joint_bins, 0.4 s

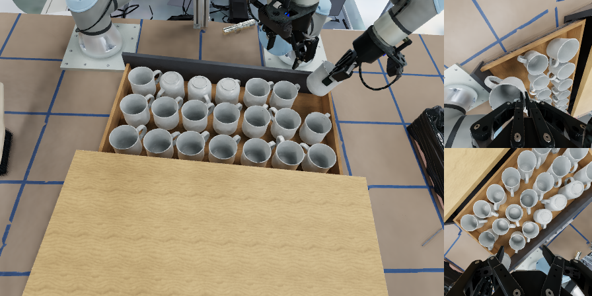R joints 142 -68 75 -97 -90 101, 299 219 262, 0 0 -100, -76 -66 0, 87. L joints -46 -65 -129 -94 71 -14, 309 367 197, 1 -43 -90, 87 -44 22, 8. Camera 878 14 795, -49 7 -87, 2 100 7

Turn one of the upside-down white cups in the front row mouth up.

128 127 130 127 128 128 255 103 133 123 153 150 68 0
